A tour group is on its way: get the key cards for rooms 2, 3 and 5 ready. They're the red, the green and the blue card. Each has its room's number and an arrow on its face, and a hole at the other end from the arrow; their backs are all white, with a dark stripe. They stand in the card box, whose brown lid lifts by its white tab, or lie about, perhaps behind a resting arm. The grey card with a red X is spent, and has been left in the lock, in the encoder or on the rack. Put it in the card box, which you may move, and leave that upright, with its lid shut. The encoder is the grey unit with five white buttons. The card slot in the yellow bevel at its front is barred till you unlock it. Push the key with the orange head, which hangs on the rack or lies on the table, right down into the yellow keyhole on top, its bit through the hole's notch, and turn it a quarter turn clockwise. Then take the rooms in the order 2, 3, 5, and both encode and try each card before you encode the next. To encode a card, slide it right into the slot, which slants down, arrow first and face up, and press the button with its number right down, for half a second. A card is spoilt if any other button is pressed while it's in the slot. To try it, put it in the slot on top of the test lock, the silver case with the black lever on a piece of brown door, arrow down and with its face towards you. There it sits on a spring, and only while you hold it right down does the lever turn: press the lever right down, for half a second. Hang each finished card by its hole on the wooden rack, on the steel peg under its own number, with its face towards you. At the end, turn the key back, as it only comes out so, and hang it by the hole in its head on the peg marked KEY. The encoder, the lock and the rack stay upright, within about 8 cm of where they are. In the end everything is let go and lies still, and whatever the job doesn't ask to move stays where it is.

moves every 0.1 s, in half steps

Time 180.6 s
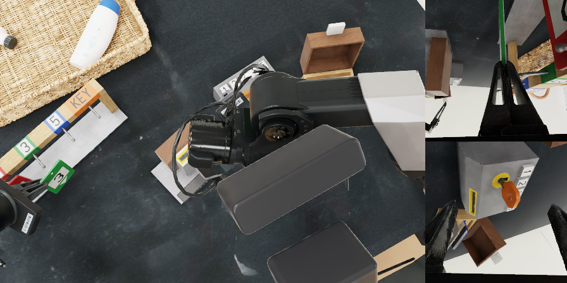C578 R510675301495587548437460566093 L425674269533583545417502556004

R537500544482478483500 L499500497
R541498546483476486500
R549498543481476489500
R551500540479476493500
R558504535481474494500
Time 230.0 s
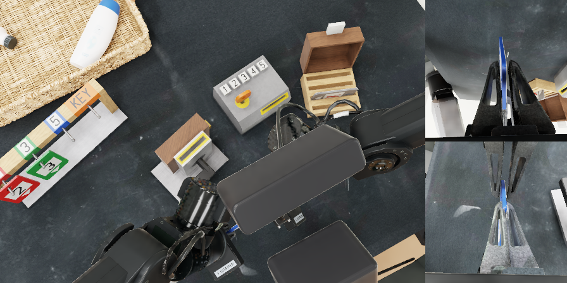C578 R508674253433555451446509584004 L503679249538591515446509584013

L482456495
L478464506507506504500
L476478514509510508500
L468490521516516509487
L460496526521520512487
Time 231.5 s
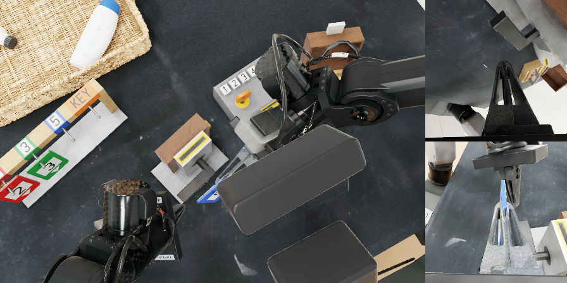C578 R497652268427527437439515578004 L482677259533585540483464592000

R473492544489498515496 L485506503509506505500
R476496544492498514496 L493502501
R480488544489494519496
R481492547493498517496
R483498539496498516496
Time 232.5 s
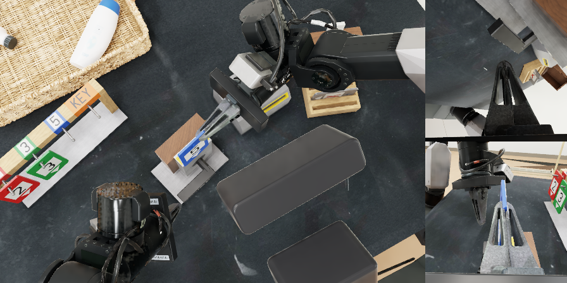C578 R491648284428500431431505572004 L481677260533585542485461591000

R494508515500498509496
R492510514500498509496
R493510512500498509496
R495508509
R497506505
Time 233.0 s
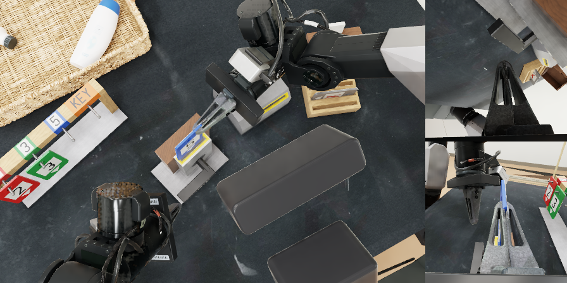C578 R489649286429495430430501571004 L481677260533585542485461591000

hold
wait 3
R502506501504502497496
R503514502507504495496
R503512502507504495496
hold
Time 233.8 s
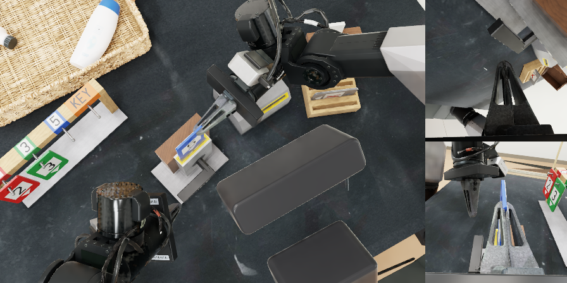C578 R490652286428499431431500572004 L481677260533585542485461591000

hold
hold
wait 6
R498510499499500497496 L507510516505504503500
R498518499 L514522528511510509500
R499522497497498496496 L520532534512512511500
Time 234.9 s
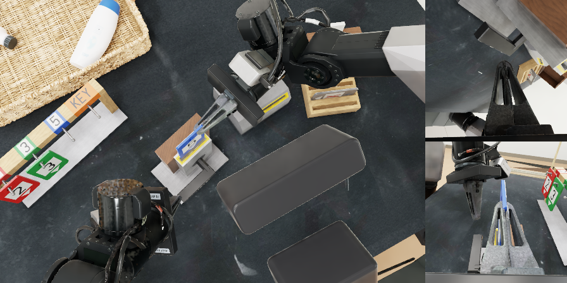C578 R490652287427500431431500573004 L481678264531582547489454588000

R499526497 L524540534509512512500
R499528497 L521528521503508506500
R499528497 L513516505
R499532497497500496496 L508508498
R501536498 L505504498
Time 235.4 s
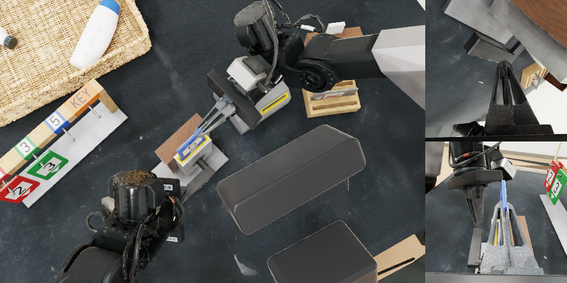C578 R490658287428501431431501572004 L484682267529582549494451587000

R501528498 L504502497
R499524497 L504502497
R499524497 L504500497
R502524497 L503502499
R501522498
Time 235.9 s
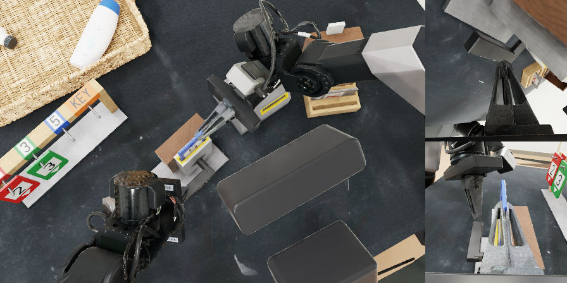C578 R490662287427501431431502573004 L484682267529582549495451587000

R501520498
R499520497500498500496
R499522497
R498520499
R500512500
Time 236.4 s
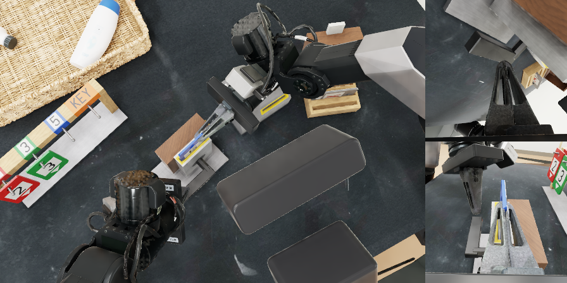C578 R489665286428501431431501572004 L484683267529582548495451587000

R501508498
R501506498
R501506498
R500506500
R501506498
R500506500
R500504500
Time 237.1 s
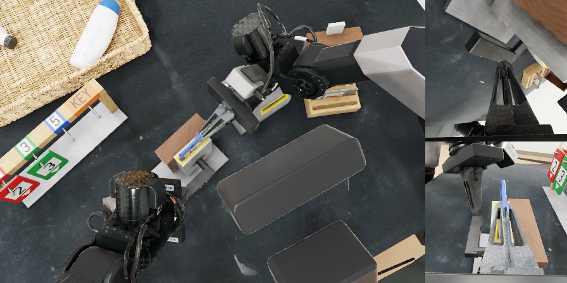C578 R490665287428500431431501572004 L484683267529582548495451587000

R498504499
hold
hold
hold
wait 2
R500508500 L500512496497500501500
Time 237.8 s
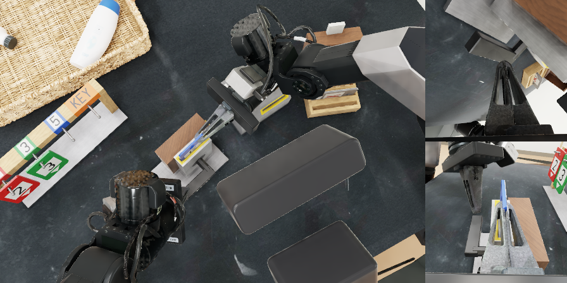C578 R489666286428500430430501572004 L484683267530583548495451587000

R501518498 L499526493
R500518500 L499534493496500503500
R500512500 L497534496
R500506500 L497538496
R500506500 L497544494497500501500
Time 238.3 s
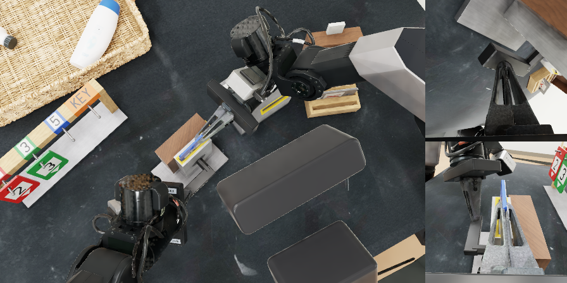C578 R489667286428500430430501572004 L484690266530583548495451587000

R500506500 L496536491
R500506500 L498534495
R500506500 L500534496
R500506500 L502536497495502502500
R500504500 L500532496495502502500
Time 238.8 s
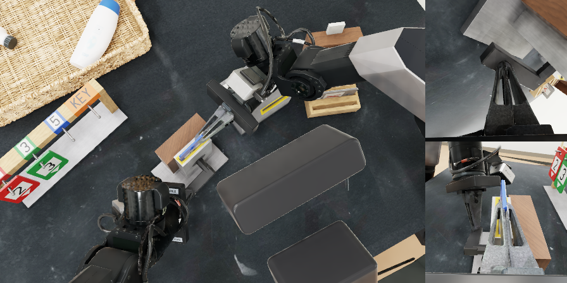C578 R489667286428500430430500572004 L485695267530582548495451587000

R500504500 L499524493495500502500
R500504500 L499520497
R500504500 L500522500498500503500
R500504500 L502524505499500502500
R500504500 L502522505502500501500
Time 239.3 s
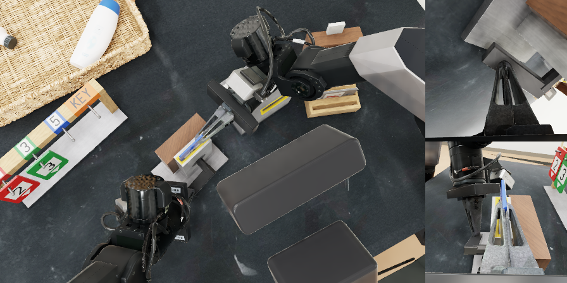C578 R489667286428500430430500572004 L486698268531582549495450587000

L500518504
L497514501
L497514501
L498514499
L498514499
L498514499
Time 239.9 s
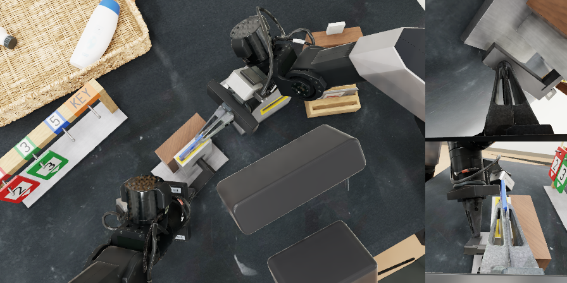C578 R490667286428500430430500572004 L486698268531581549495449586000

L498514499
L498514499
L498514499
L497514501
L498514499
L498514499
L498514499
L498514499
L498514499
L498514499
L498514499
L498514499
L495496497
L492476493
L494450494
L496430500
R498490499501500503496 L500426504
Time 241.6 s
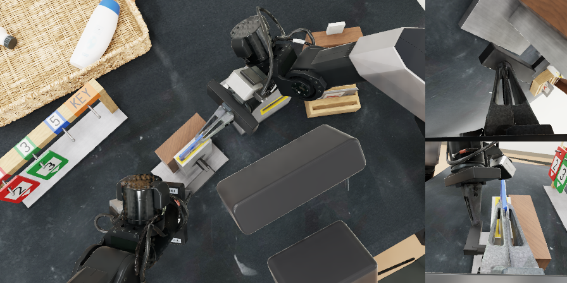C578 R490667286428500430430500572004 L485690267529583547496452587000

R497476501502500505496 L499430506
R498460499 L498458503
R498446499503500506496 L498478503
R500432500502498508496 L499490502
R502422501503498511496 L499492502
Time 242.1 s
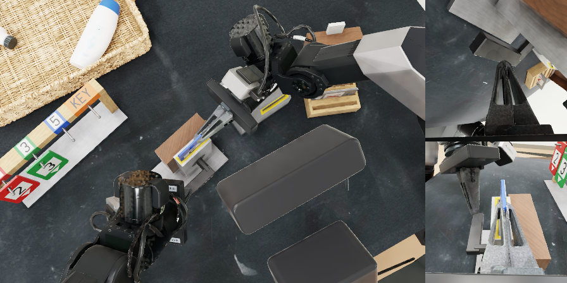C578 R489667286427504431432506573004 L485684267530583547496452587000

R502424501503498515496 L498492503
R502414501504498518496 L498492503
R504406500504496521496 L499494502
R504414500504496521496
R504424500504498521496
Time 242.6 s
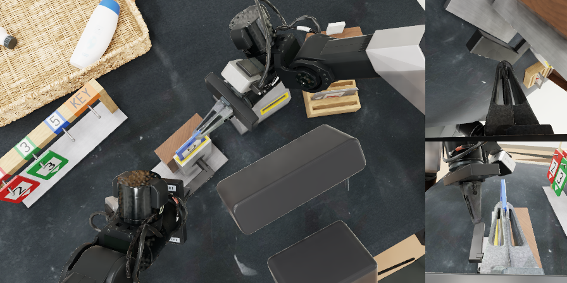C578 R489659287427503431431505573004 L485683267530583548496451587000

R504438500503498515496
R505444498503498511496
R505446498501498510496
R504442497500496512496
R505446498500496512496
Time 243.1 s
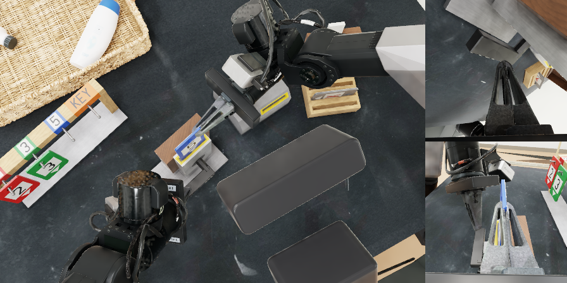C578 R489655287427504431432505573004 L485683267530583548496451587000

R504452497503498511496
R505458498502498513496
R506458497502496513496
R506460497502496513496
R505462498500498512496
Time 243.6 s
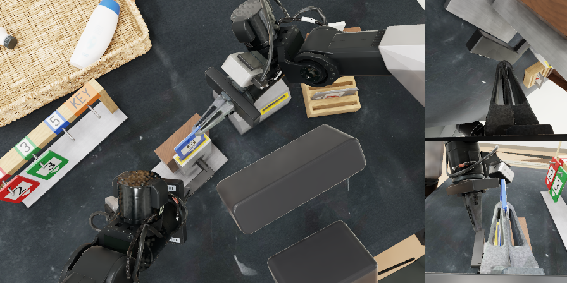C578 R489654287427504431432505573004 L485683267530583548496451587000

R505462498500498512496
R504470497503498511496
R501482498502498505496
R500492500
hold
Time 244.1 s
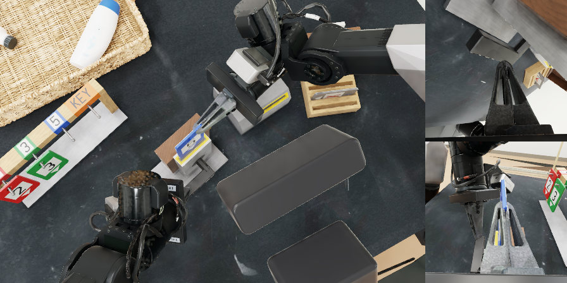C578 R489650286428501431431502572004 L485683267530583548496451587000

hold
hold
R489500503503504495496 L495494493501506507500
R478500506506510490496 L489488487504510514500
R460496510506514485496 L485476482508514523500
R448496512506518481497 L479470479508514530500
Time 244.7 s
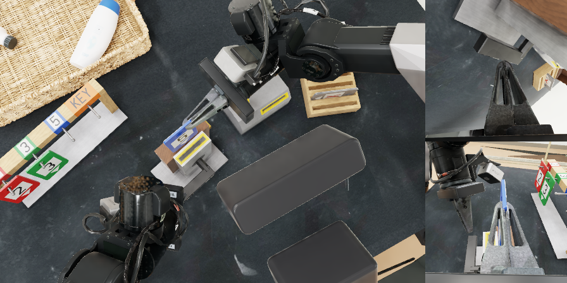C578 R484649288423510437437504578004 L482681264522585548509449586000

R436502496504522481497 L483466481507514532540
R430508477502522485497 L484466487510514531540
R454508476499512493496 L494478494505510519540
R458504469498510495496 L494480494505508516540
R449500465500516491496 L490478494508512523531
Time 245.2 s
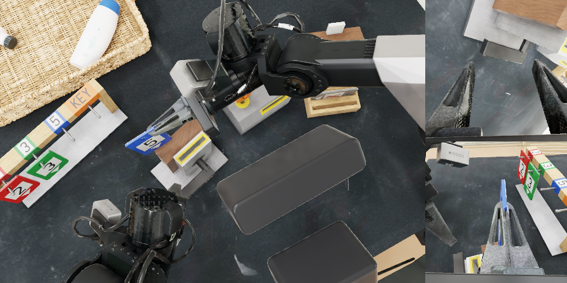C578 R471650285415520451452509587004 L479675261507585551529449581065

R454492459498510495496 L492480493508512518516
R463488459495504497496 L490476494507514520500
R465488460492502498496 L485472494508518527500
R477492471 L484468500509520528500
R491502488 L481468501509522528500
